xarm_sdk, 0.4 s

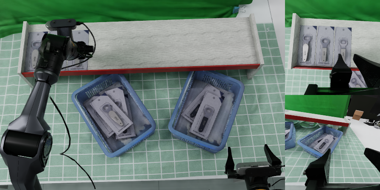R 174 -309 140, 92 -4 -39, 3 -99 16, 100. L 504 227 167, 41 1 -91, 5 -100 1, 39. Camera 28 11 1024, 35 -1 -94, -2 -100 0
right.set_servo_cartesian([174.4, -309.1, 140.4, 157.2, -65.0, 22.5])
right.set_gripper_position(850)
left.set_servo_cartesian([503.9, 227.2, 167.1, 179.3, -24.2, 3.3])
left.set_gripper_position(331)

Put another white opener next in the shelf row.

right.set_servo_cartesian([174.4, -309.2, 140.5, 157.1, -65.0, 22.6])
left.set_servo_cartesian([444.0, 185.9, 165.9, 179.3, -22.5, 12.6])
left.set_gripper_position(341)
